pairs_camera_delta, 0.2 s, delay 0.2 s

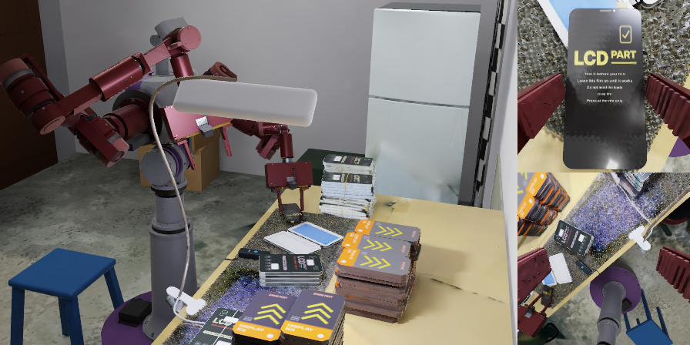R -122 -37 1485, 28 93 23, -87 34 -35, 92. L 115 124 2058, 7 99 -15, -98 5 -19, 69. Camera 865, 0 -94 -34

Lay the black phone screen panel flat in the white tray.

R: rotation rx=+0.1 ry=-0.1 rz=+0.1 | L: position x=-2 y=+18 z=-55 rotation rx=-0.4 ry=-8.5 rz=-3.9 grip=-11
